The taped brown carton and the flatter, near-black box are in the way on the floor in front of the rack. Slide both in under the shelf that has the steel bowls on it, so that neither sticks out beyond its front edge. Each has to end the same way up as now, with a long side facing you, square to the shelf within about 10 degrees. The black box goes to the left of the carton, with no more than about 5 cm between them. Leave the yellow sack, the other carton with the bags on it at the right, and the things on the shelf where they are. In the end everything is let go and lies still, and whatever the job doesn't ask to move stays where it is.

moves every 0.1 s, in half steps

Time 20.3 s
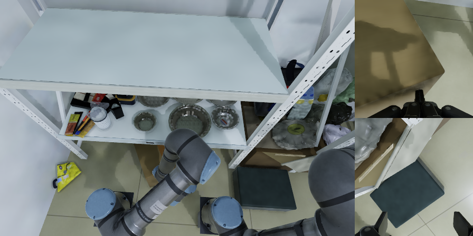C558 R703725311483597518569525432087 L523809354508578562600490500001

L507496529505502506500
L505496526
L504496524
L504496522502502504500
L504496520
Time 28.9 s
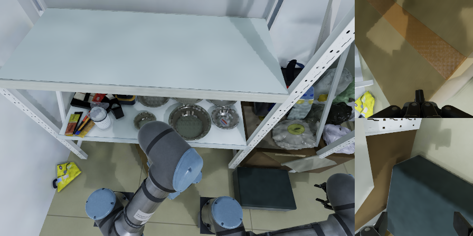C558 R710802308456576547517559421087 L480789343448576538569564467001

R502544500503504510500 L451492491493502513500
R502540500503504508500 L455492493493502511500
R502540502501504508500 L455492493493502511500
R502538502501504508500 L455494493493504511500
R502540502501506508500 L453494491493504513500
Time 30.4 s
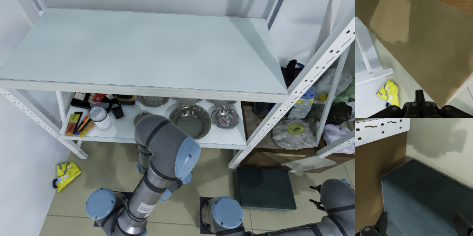C558 R712818309450569552505562422087 L459788339436569533554571456001

R501536506501506508500 L449504489489504513500
R501536506501504508500 L451504489489504513500
R501534506501504508500 L453504489491504513500
R500526504501502506500 L465504492493502509500
R500524504501502506500 L469506493493502509500
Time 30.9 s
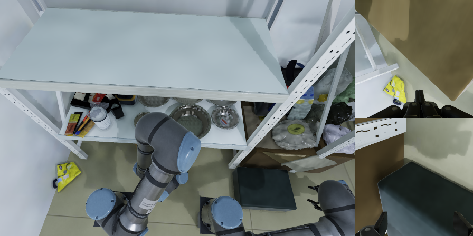C558 R713823310449567553501563422087 L453789337432567531549572451001

R501522506 L471506493493502507500
R501520506501502506500 L471508493493502507500
R501520506 L471508493493502507500
R501518508 L473508493493502507500
R499516508500502504500 L475508493495502507500
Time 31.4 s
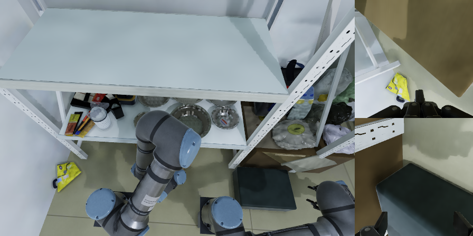C558 R713825311448566554499563422087 L449790336430565529546572448001

R499516508 L477506494495502507500
R499514506 L479506494494502505500
R499514506500502504500 L481506496494502505500
R498512504 L483504496496502504500
R498512504 L485504495
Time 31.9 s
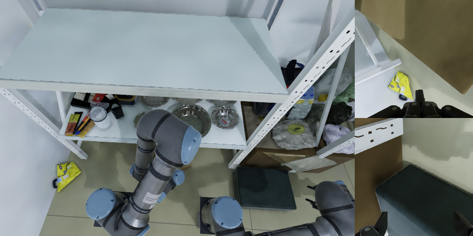C558 R713827311448565554498563422087 L446791336429564529543572446001

R498510504 L485504495496502504500
R498510504 L487504495
R498510504500502502500 L488504497
R498510504 L490502497
R498508504 L490502497496500502500
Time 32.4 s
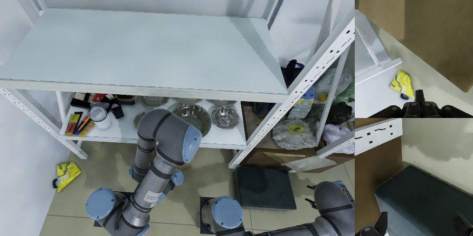C558 R714828312447565555497563422087 L444792335428563528542572445001

R498508504 L490502497
R498508504 L490502497
R498508502500500502500 L490502497498500502500
R498508502 L490502497498502502500
R498508502 L490502497
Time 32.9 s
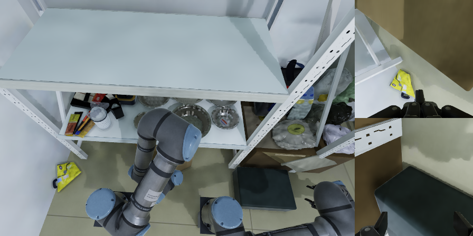C558 R714829312447565555496563422087 L443792335427563528541572444001

R498508502500500504500 L492502497498502502500
R498508504 L492502497
R498508504 L492502497496500502500
R498506502 L494502499
R498506502 L494500499
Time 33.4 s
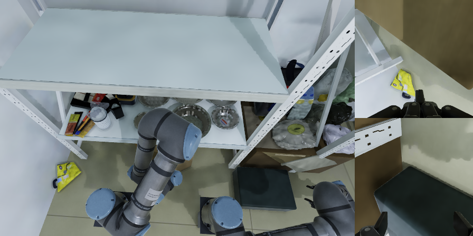C558 R714829313447564555495563422087 L442792335427563528540572443001

R498504502 L496500498
R498504502
R498504500
R498504500
R496502500
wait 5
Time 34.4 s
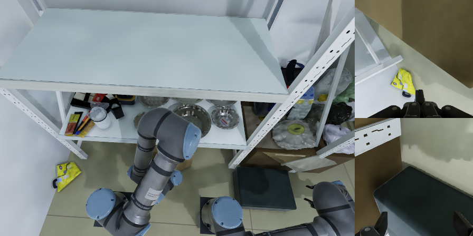C558 R713830313446564555495563422087 L441792334427562527539571442001

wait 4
L502512498496504502500
L500524496492506503500
L499536494488510503500
L499544490484512506500
L499548488483512506500
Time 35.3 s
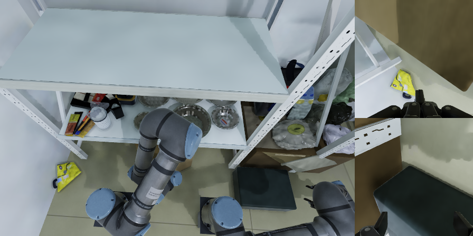C558 R713830313446564555495563422087 L442796334427563527537570438001

L499540488484510506500
L503540492484512500500
L508542497481516496500
L512544501479520492500
L512542501479520492500
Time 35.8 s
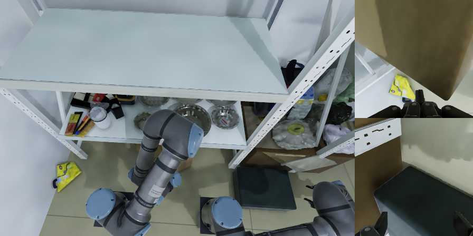C558 R713830313446564555495563422087 L443802334429565527532563430001

L522534502483518492500
L530526501487516489500
L538518500489516489500
L544514499491516487500
L550514499493516487500
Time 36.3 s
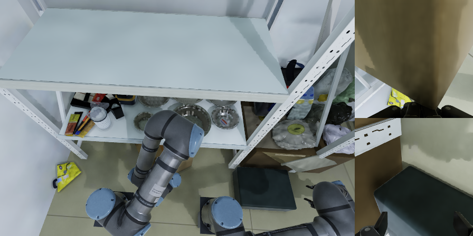C558 R713830313446564555495563422087 L447805334435571528529557423000

L550510501493514487500
L553508503495514486500
L553506503497514486500
L555504502497512486500
L555504502499512486500
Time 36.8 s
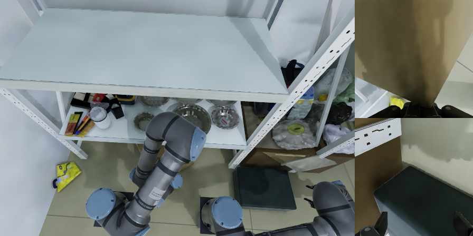C558 R713830313446564555495563422087 L454806334442576530527552419001

L554502500499512486500
L554502500499512486500
L554502500499512486500
L550502501499512488500
L552502501499512488500
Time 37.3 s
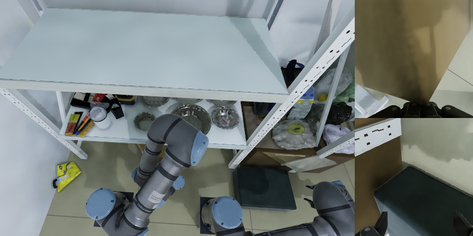C558 R713830313446564555495563422087 L461806334449580532525550417001

L552502501501512486500
L555502502501514486500
L555502502503514486500
L555502502503514486500
L555502502503514486500
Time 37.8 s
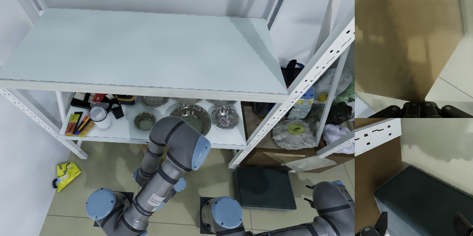C558 R713830313446564555495563422087 L469807334457583536523548416001

L553502503501514486500
L553500503503514486500
L553500505503514486500
L555500504503514486500
L555500504503514486500
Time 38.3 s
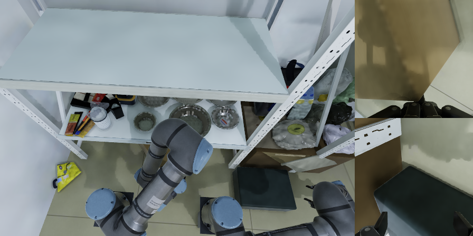C558 R713830313446564555495563422087 L476807334465585539520548414001

L555502504503514486500
L555502504503514486500
L551502505503512488500
L551502505505512487500
L549504505505514487500
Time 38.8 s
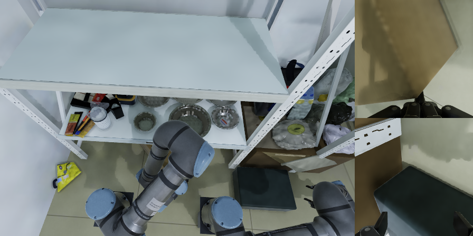C558 R713830313446564555495563422087 L484806335474587543518548414001

L551504505505514487500
L551504505505514487500
L551504505505514487500
L551504505505514487500
L547504503505514487500
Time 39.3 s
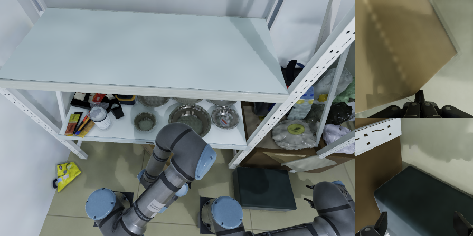C558 R713830313446564555495563422087 L492806336483587547515549414001

L547504505505514487500
L547506505505514487500
L549506507505514487500
L549506507507514487500
L549504507507514487500
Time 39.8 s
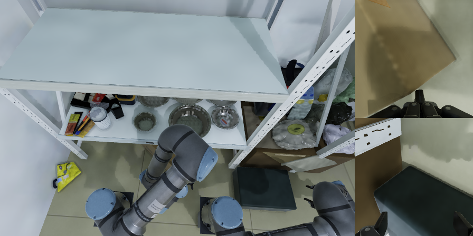C558 R713830313446564555495563422087 L498807337491587549512550414001

L551504507507514487500
L547504507507512489500
L545504507507512489500
L545504509507512489500
L547504511507512489500
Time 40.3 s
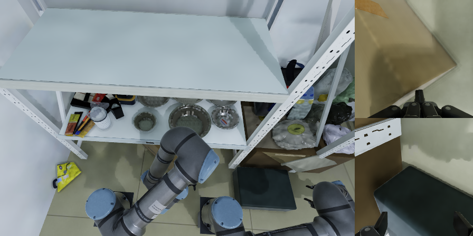C558 R713830313446564555495563422087 L506807339501585553510553416001

L547504511507512489500
L549504511507512489500
L547506511507512489500
L545506511507512489500
L537506508505510491500
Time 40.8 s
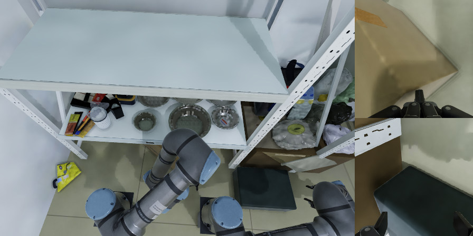C558 R713830313446564555495563422087 L513807340508583556508555417001

L533504509505510491500
L531504509505508493500
L529504509505508493500
L527504509505508493500
L525504507505506493500
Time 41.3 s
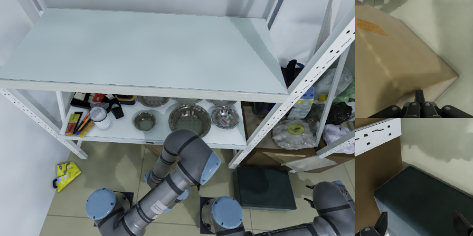C558 R713830313446564555495563422087 L518807342514580558507557418001

L523504508506506495500
L521504506506506495500
L519504506506506495500
L517504504504504498500
L517506504504504498500
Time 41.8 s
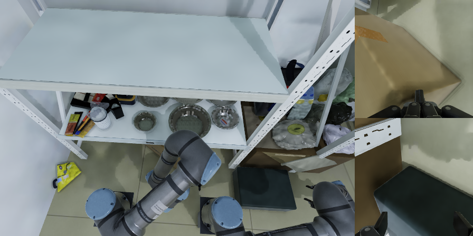C558 R713830313446564555495563422087 L521807343519578560506560420001

L515506505
L512506503502504498500
L510504503
L508504503502502498500
L508504503
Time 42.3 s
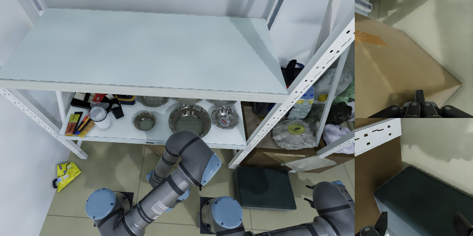C558 R713830313446564555495563422087 L524807344521577560505560420001

L506504503502502498500
L506504503
L506504501
L506506501502502498500
L506506501
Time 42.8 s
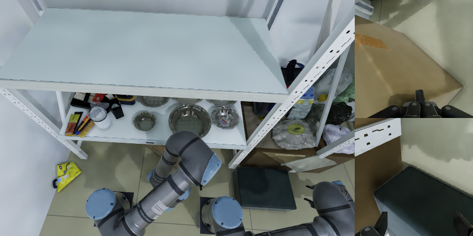C558 R713830313446564555495563422087 L525807345522576561505561421001

L506506501
L506506501502502500500
L504506502
L504506500502502500500
L502506500
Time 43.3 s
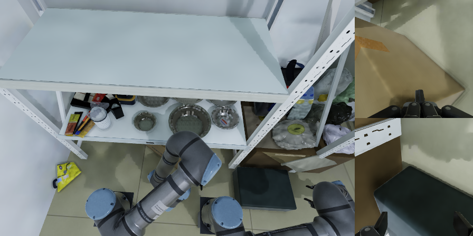C558 R713830313446564555495563422087 L526807345523576561505562422001

L500506498
L500506498
L498506498
L498506498
L498506496
L498506496
L498506496
L498506496
L498506498
L498504498
L498504498
